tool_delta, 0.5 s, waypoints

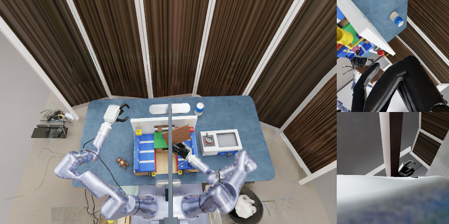R 25 1119 439, -65 -69 30, -19 54 82, 10, tips -16 97 115, -32 108 141, -31 77 88, -46 80 76, -61 81 63. L -241 1012 589, 87 45 22, 11 -61 78, 50, tips 21 88 122, 42 130 141, 32 81 73, 48 82 65, 64 82 55. Camera 1389, 0 86 51, 100 0 0

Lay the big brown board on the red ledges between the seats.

R411507470449516531490t500500500i500500500m500500500 L500500500500500500505t500501499i500499500
